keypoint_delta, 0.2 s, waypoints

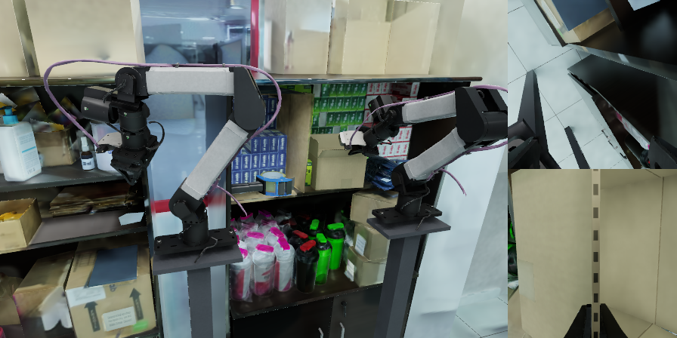R 352 306 1084, -40 65 65, -10 -74 67, 3. L -291 269 750, -16 92 37, 20 -33 92, 62. Camera 460, 0 33 95, 100 -1 0

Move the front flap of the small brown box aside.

R483512478520477534524481525 L500500500499501496501499504
